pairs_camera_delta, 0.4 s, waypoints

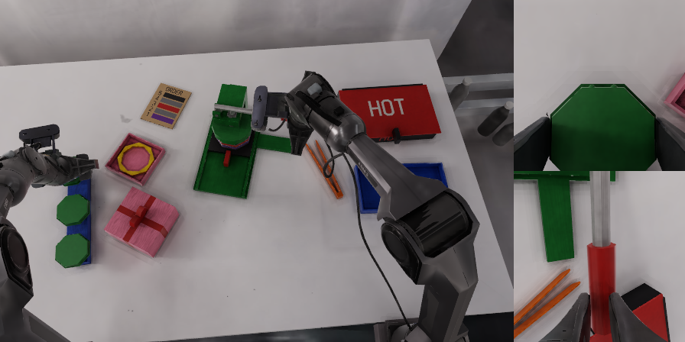R 90 -109 840, 4 0 100, 16 -99 -1, 12. L -408 -1 888, -6 2 100, 98 -17 7, 69. Camera 860, 0 -42 -91

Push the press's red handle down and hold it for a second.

R: position x=-1 y=+18 z=+24 rotation rx=-3.5 ry=+0.8 rz=+0.2 grip=-1 | L: position x=+0 y=+5 z=+7 rotation rx=-1.3 ry=+0.0 rz=+0.0 grip=-13
